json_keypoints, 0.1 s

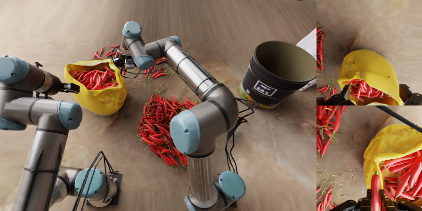R 584 219 311, 24 27 -93, -25 95 21, 15. L 321 417 422, 48 0 -88, 0 100 0, 87. Camera -157 36 1031, 56 -2 -83, 1 -100 3
{"right": {"points": [555.0, 186.9, 423.3, 588.2, 202.5, 307.7, 579.4, 235.7, 315.0]}, "left": {"points": [263.8, 416.9, 527.6, 321.0, 470.6, 422.1, 321.4, 363.6, 422.2]}}

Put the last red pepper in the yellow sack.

{"right": {"points": [576.4, 301.2, 419.1, 610.7, 318.4, 304.1, 602.4, 351.3, 311.8]}, "left": {"points": [263.8, 416.9, 527.6, 321.0, 470.7, 422.2, 321.5, 363.5, 422.3]}}
